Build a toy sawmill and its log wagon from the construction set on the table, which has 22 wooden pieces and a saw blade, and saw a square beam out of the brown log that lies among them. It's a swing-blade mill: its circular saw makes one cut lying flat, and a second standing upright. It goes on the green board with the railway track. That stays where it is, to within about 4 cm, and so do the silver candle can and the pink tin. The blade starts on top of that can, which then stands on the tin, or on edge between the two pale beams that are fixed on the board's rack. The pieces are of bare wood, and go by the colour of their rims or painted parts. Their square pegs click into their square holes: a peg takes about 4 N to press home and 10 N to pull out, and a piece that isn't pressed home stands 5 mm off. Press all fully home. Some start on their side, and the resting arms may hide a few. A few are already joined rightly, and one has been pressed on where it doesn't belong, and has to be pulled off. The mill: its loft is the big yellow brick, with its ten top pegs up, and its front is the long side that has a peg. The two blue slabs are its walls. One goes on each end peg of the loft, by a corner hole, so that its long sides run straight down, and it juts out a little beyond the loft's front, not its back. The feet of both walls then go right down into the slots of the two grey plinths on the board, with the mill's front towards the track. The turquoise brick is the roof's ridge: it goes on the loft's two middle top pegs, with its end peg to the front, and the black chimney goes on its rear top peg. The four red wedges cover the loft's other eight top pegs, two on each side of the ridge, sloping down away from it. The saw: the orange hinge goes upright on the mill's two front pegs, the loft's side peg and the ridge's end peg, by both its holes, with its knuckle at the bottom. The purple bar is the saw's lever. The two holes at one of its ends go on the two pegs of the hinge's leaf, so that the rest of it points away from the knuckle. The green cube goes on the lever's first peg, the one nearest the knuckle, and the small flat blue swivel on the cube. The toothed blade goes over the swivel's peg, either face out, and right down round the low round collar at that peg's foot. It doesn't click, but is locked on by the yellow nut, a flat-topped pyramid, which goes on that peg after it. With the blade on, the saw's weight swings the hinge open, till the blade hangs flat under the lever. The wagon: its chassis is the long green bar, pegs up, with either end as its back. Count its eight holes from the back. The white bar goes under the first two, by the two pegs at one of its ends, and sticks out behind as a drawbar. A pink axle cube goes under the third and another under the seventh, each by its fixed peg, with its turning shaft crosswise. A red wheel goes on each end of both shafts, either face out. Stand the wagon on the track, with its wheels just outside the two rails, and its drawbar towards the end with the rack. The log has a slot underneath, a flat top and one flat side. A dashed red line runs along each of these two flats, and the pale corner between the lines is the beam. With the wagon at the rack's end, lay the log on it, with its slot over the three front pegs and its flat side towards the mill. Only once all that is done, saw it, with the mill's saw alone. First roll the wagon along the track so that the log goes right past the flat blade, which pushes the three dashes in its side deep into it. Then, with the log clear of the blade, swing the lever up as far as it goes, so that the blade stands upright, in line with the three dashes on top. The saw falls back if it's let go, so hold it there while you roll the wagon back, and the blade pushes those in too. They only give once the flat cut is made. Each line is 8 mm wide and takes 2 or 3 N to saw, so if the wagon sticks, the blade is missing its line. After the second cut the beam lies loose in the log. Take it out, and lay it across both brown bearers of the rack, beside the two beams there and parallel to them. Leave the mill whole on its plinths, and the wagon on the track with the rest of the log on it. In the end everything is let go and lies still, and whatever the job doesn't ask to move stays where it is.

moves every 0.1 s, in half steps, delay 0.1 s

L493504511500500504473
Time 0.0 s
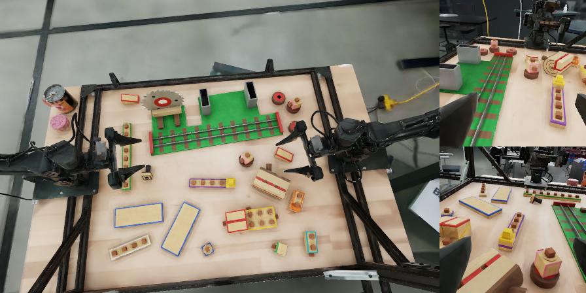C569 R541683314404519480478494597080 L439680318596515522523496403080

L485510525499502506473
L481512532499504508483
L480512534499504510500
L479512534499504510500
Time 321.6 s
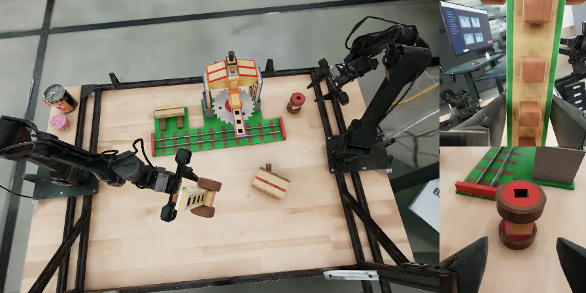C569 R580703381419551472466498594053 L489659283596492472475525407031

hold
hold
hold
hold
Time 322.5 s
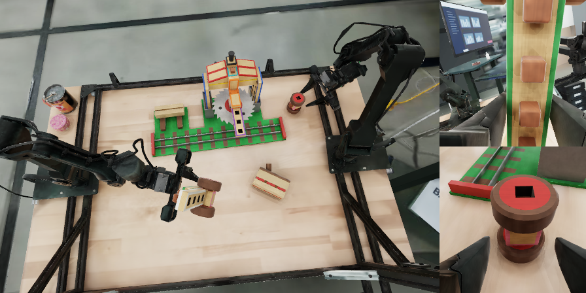C569 R573709379419550470465500594048 L489659283596492472475525407031

R469518487
R484508494500500500460
R496502498500500500460
R500500500500500500468
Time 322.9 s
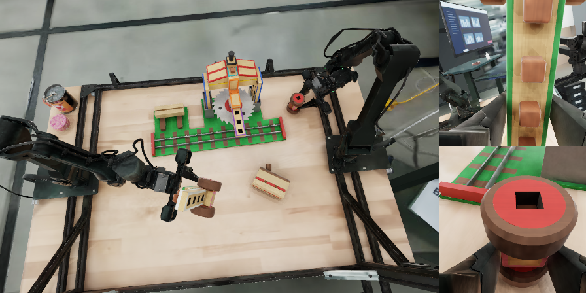C569 R567712377419550469465500594032 L489659283596492472475525407031

R500500500500500500470
R500500500500500500470
R502500500500500500470
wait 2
R496470496
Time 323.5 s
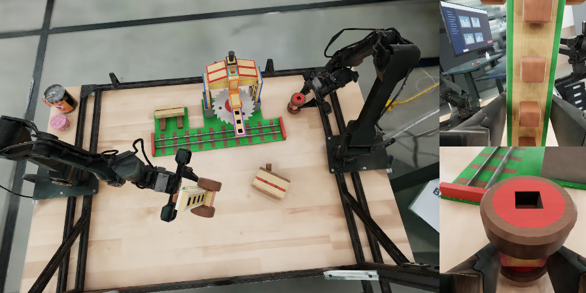C569 R568712377419550470465501594031 L489659283596492472475525407031

R493440489496502500490
R465434446478510498490
R441444408462516496490
R431454391456518498490
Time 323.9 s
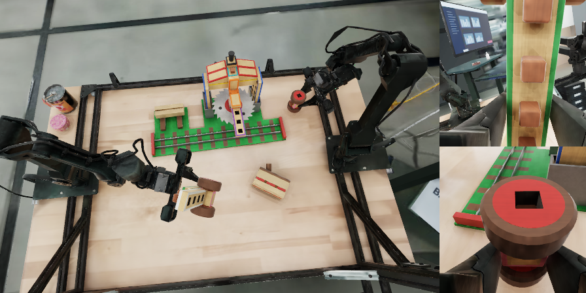C569 R563702370418548468468509595031 L489659283596492472475525407031

R435456403460518496490
R446464414466514497490
R453470427470512497490
R460474438476512500490
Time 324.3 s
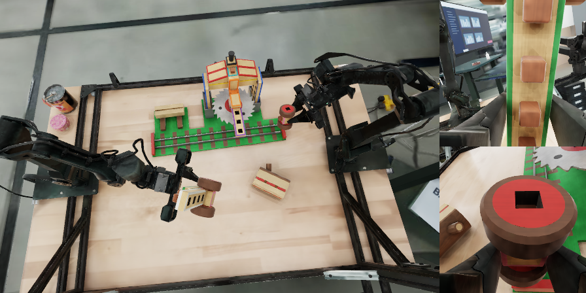C569 R551694351416543466480534592031 L489659283596492472475525407031

R464476442476510500490
R465476446476512498490
R463476444478510498490
R458474438474512497490
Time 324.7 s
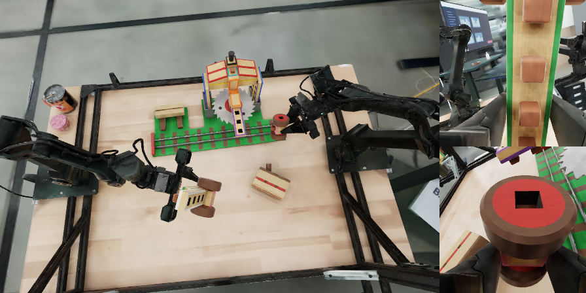C569 R544690340414539466488549586031 L489659283596492472475525407031

R455470431472512497490
R453470427470512497490
R453468427470514499490
R449466423470514499490
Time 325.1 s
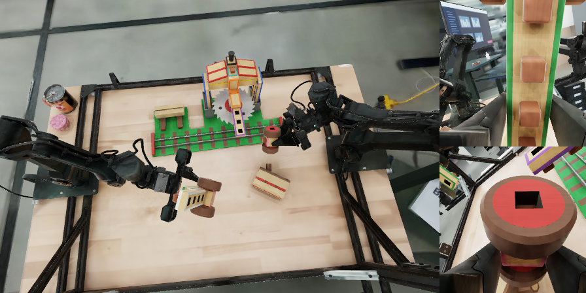C569 R535685326412535467497564576031 L489659283596492472475525407031

R447466422468516497490
R442462414464518496490
R437458405460518498490
R430452395458520498490
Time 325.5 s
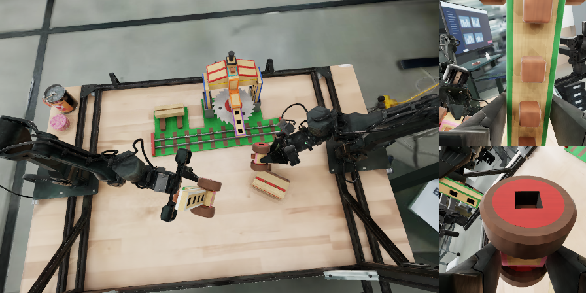C569 R524679310410530470506579561031 L489659283596492472475525407031

R425450390454522497490
R423450388454520497490
R424452392456520498490
R431468431470514497490
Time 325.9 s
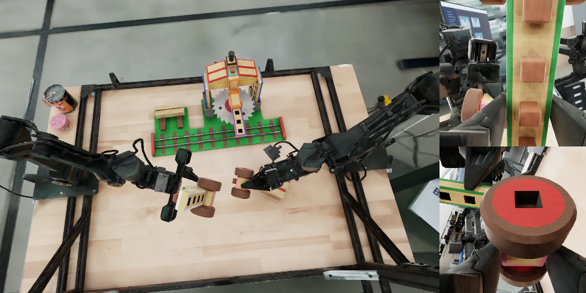C569 R509669288406524475514593534031 L489659283596492472475525407031

R433482465480510498490
R459494492492504499490
R486496497
hold
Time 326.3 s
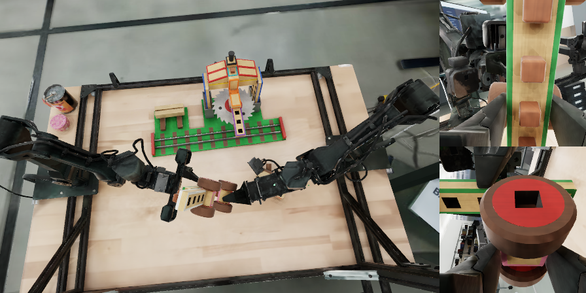C569 R498666281405522478517596522031 L489659283596492472475525407031

hold
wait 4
R496500500500500502490
R492498501
R492500503
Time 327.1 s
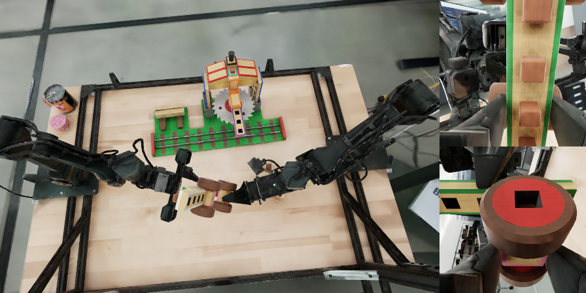C569 R498667281405522478517596522031 L489659283596492472475525407031

R496498502
hold
R494498501
R492498503
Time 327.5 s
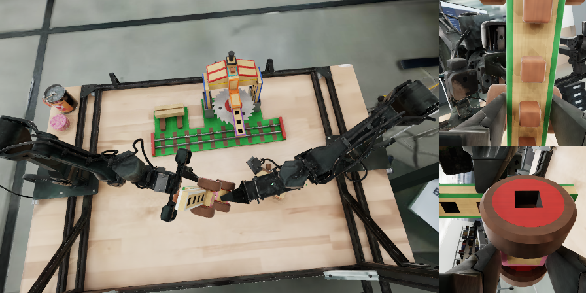C569 R497667281405521479517596522031 L489659283596492472475525407031

R490498503
R490498503
R494500501
R496498502
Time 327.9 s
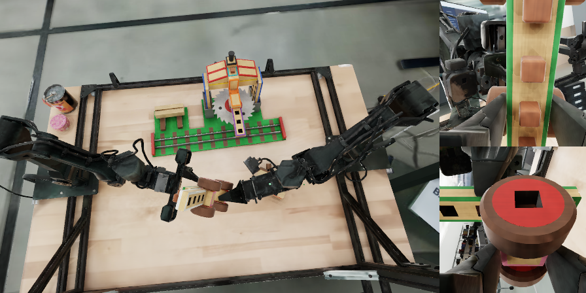C569 R496667282405521478516596522031 L489659283596492472475525407031

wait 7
R496498502
R494500503 L500498500
R496500504
R496500504500502502490
